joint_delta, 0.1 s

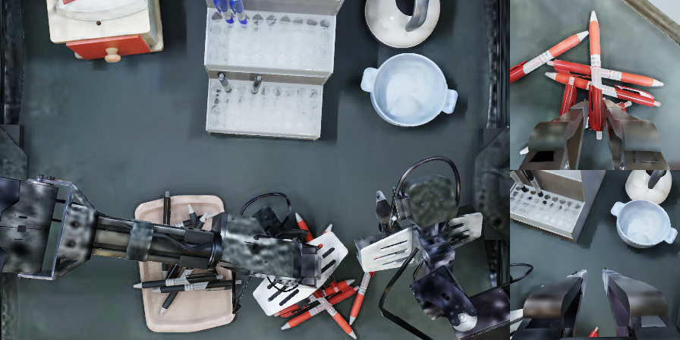R joints 31 -10 34 -40 81 117, -17 -187 176, 63 19 -76, 29 -96 0, 16. L joints -10 43 -20 -19 50 -131, -169 -101 22, -31 -24 -92, -63 77 1, 11. Camera 1 1 852, 2 -1 -100, 1 -100 1

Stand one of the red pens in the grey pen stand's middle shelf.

R517460514555515523499 L495466467542558488489
